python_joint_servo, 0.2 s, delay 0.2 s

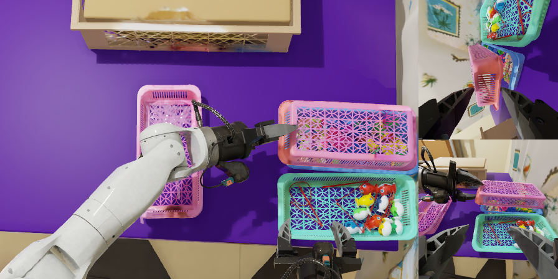R joints -149 -77 93 -131 10 16 0, 255 -209 142, 80 11 -59, 13 -99 -1, 79. L joints 74 -82 -51 -64 94 -33 5, 439 -141 108, 38 -86 -34, -3 35 -94, 52. Camera 133 -36 1343, 21 3 -98, 15 -99 0
right.servo_j([-2.596, -1.349, 1.621, -2.283, 0.166, 0.286, -0.001])
right.gripper.move(0.079)
left.servo_j([1.291, -1.429, -0.889, -1.119, 1.632, -0.573, 0.096])
left.gripper.move(0.052)

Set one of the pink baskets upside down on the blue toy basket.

left.servo_j([1.269, -1.459, -0.877, -1.075, 1.644, -0.562, 0.109])
left.gripper.move(0.036)
